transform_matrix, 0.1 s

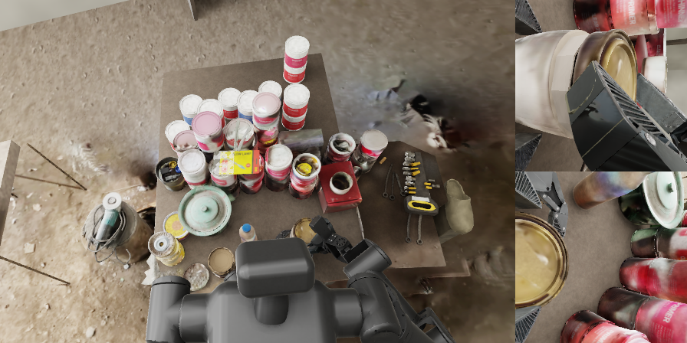R 323 -137 145, 49 49 -72, 72 -69 1, 105. L 311 -149 57, 67 -67 -33, -70 -71 2, 107. Camera -44 13 1443, 43 1 -90, -2 -100 -2
right matrix: 0.492 0.722 0.486 0.323 0.528 -0.691 0.493 -0.137 0.692 0.015 -0.721 0.145; gripper: 0.105
left matrix: 0.246 -0.701 0.670 0.311 -0.217 -0.713 -0.666 -0.149 0.945 0.018 -0.327 0.057; gripper: 0.107

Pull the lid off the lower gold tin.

right matrix: 0.485 0.725 0.489 0.324 0.525 -0.689 0.500 -0.134 0.699 0.014 -0.715 0.161; gripper: 0.085
left matrix: 0.240 -0.704 0.668 0.310 -0.222 -0.710 -0.668 -0.149 0.945 0.012 -0.327 0.058; gripper: 0.085
